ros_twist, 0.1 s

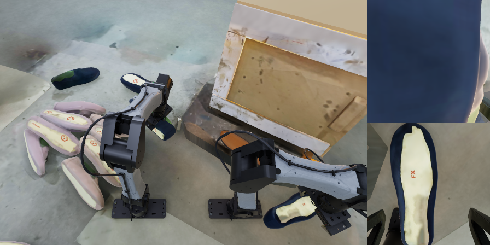R -31 -395 153, 3 -10 -99, -94 -35 0, 97. L 341 136 100, 21 16 -96, 77 -63 6, 82. Camera -181 27 849, 56 -1 -83, 0 -100 2

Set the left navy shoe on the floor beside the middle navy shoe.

right_twist: {linear: {x: 0.000, y: 0.000, z: 0.000}, angular: {x: 0.00, y: 0.00, z: 0.00}}
right_gripper: {position: 0.098}
left_twist: {linear: {x: 0.085, y: 0.104, z: 0.011}, angular: {x: 0.03, y: -0.06, z: 0.15}}
left_gripper: {position: 0.041}
